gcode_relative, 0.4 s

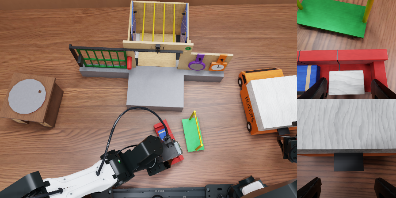R 166 -411 106, 53 5 -85, 10 -100 0, 60. L 138 -29 47, 24 -63 -74, -94 -35 -1, 46. Camera 32 31 893, 33 0 -94, -2 -100 0

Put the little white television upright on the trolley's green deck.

T1 G91 G1 X0.0 Y0.0 Z0.0 A0.0 B0.0 C0.0 S59.9
T2 G91 G1 X-0.4 Y0.6 Z-0.3 A-0.1 B0.2 C-0.1 S44.6
